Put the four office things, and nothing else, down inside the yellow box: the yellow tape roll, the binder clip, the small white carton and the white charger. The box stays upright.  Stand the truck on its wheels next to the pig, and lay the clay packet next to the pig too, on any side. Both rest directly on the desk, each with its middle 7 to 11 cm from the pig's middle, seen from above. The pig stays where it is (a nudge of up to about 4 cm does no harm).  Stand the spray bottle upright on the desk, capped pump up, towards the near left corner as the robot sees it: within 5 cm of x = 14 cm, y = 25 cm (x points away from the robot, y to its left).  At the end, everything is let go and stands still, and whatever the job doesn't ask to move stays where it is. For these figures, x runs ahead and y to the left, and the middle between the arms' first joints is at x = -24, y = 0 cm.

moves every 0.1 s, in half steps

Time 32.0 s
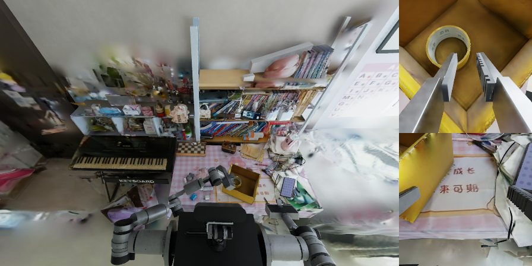C546 R617767353506563577600498495092e624745228 L556767383555581519534499406020e456727336

L432418491496464505500
L429422496496464505500
L430436507496464505500
L433446512496464505500
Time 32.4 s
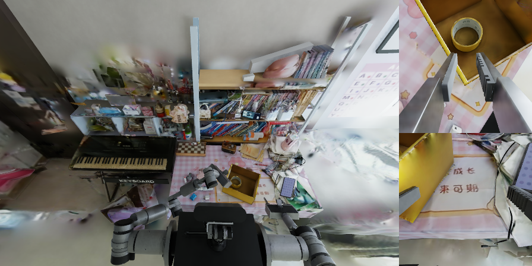C546 R617767353506563577600498495092e624745228 L541752382546584529558497419020e456728336

L464470507497480503500e509496495
L493494502
hold
hold
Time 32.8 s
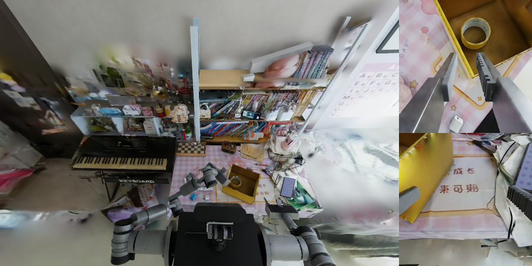C546 R617767353506563577600498495092e624745228 L539749383543584532563497422020e455728336

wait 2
L468508517500492500500e486510501
L384528557495468503500e452532502
L282550590488440506500e416552501
L208558589487424510500e389562494
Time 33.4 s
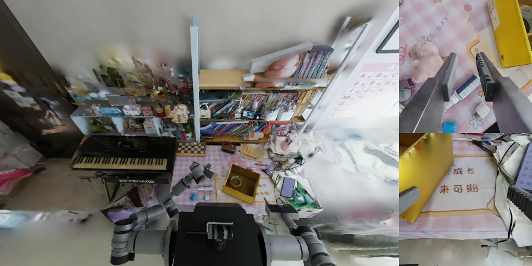C546 R617767353506563577600498495092e624745228 L505756397530587539584495446020e444735336

L185550563490420512500e384556488
L223532529494428511500e399542482
L320516505496454507500e435524485
L432506498499484504500e474508494
